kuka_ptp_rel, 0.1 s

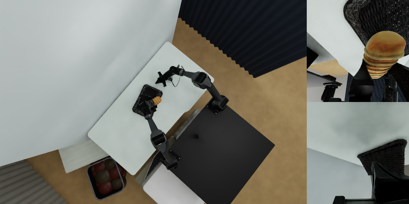R joints 3 144 -97 63 42 73, 513 -129 79, 29 63 -72, -90 44 3, 0. L joints -25 131 -105 -21 65 -90, 410 42 163, -7 -33 -94, 96 -29 4, 55. Camera 305 151 1414, 9 -9 -99, -75 -66 0

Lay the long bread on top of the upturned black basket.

L: PTP_REL {A1 0.61, A2 2.20, A3 -3.53, A4 0.37, A5 -0.25, A6 -4.16}
L: GRIP(13.6)
